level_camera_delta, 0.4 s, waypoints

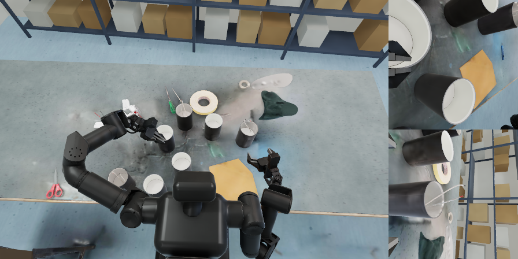R 333 1085 483, -22 29 93, 97 2 23, 107. L -179 1100 546, 68 71 -19, -27 0 -96, 10. Camera 1281, 0 87 49, 100 0 0

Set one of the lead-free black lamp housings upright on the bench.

L518516483500513500490
